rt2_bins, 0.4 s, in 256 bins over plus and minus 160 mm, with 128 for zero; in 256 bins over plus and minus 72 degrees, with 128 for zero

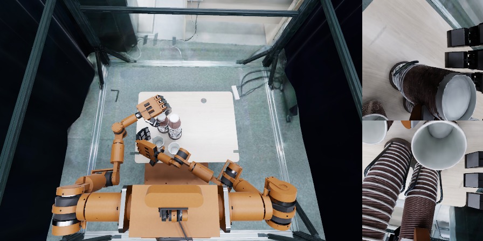R 356 130 121, 49 -68 -54, -87 -44 -23, 94, tips -129 -38 143, -198 -144 125, -176 -175 122, -152 -202 108. L 512 113 219, -17 4 -98, 97 -18 -18, 54, tips -131 57 132, -158 128 127, -122 145 128, -96 169 117. Camera 78 -10 1463, 32 -1 -95, 0 -100 2

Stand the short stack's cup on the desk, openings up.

0 120 136 142 128 128 132 46 128 128 128 128 128 128 128 128 128 128 128 128 128 127 137 128 128 128 147 128 128 128 128 128 128 130 126 128 130 126 128
